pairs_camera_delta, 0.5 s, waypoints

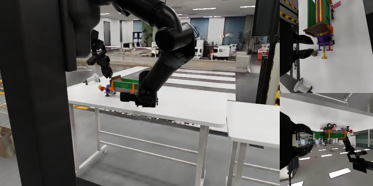R 39 -31 1137, 4 -28 96, 2 -96 -28, 41. L -228 -122 1468, 22 80 55, -86 -11 50, 21. Camera 412, 0 -96 -27

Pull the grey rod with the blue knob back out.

R: position x=+0 y=+0 z=+0 grip=+1 | L: position x=-14 y=+34 z=+24 rotation rx=-1.5 ry=-4.2 rz=+2.1 grip=+1
